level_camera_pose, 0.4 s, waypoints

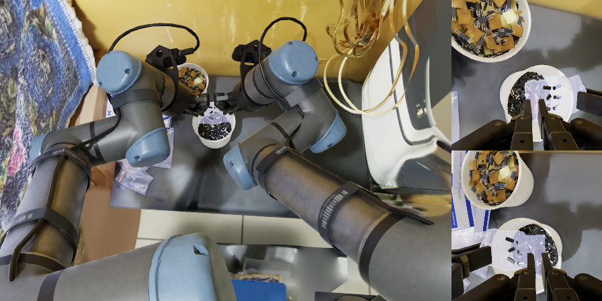R -11 885 401, -38 91 13, 92 37 12, 8. L -84 884 397, 36 92 18, 93 -36 -1, 8. Camera 1014, -2 95 32, 100 2 0
R497721350462591513592537512008 L479721349536592518593464499008

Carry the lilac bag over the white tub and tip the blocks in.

R497721349460584538592534522000 L479721348535584542594466489000
